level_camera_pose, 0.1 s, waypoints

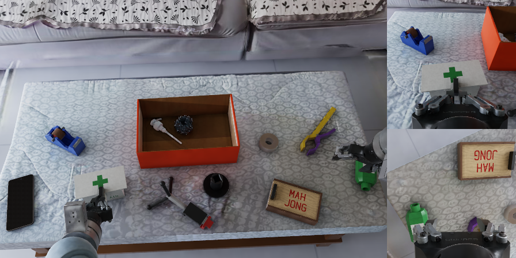R 409 845 408, -7 97 24, -93 -16 34, 75. L -248 890 333, -8 71 70, 100 1 10, 10. Camera 967, 0 85 52, 100 0 0
R602711352493597524407484534075 L438722333492571570600501510010

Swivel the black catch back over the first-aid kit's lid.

R624724353505597524404498527076 L439723333493571570599500510024
